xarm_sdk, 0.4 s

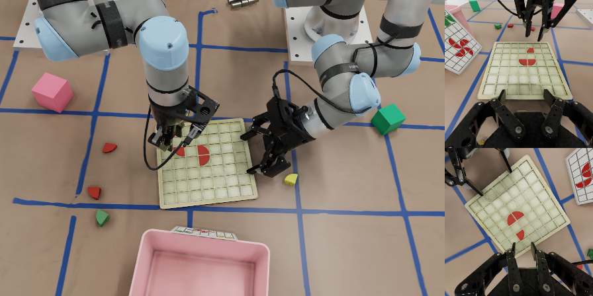R 411 -52 52, 0 0 -100, 89 -46 0, 40. L 422 117 10, 9 -70 -71, -99 -14 0, 89. Camera 866 10 817, -50 6 -87, 0 100 7
right.set_servo_cartesian([411.1, -52.1, 52.1, -179.7, 0.0, 62.5])
right.set_gripper_position(380)
left.set_servo_cartesian([421.5, 116.7, 10.3, 179.7, -44.8, -81.8])
left.set_gripper_position(850)

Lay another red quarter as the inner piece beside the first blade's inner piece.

right.set_servo_cartesian([417.3, -106.9, 42.9, -179.8, 0.0, 84.5])
right.set_gripper_position(376)
left.set_servo_cartesian([421.6, 116.8, 10.3, 179.6, -44.7, -81.8])
